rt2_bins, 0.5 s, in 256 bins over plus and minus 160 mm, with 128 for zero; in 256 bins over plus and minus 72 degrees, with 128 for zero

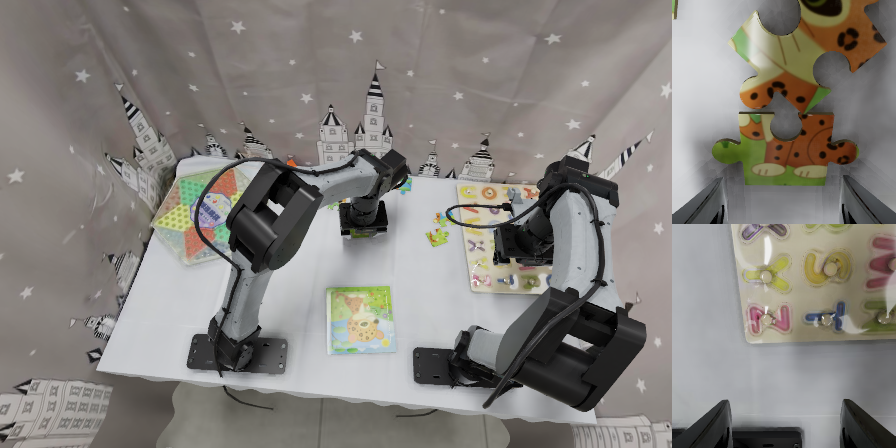R 190 -306 135, 0 0 -100, 1 -100 0, 54. L 290 -13 19, -2 1 -100, 15 -99 -1, 55. Camera -120 20 827, 47 3 -88, 6 -100 0

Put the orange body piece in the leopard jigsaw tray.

0 128 128 128 128 128 128 112 128 128 124 128 128 128 112
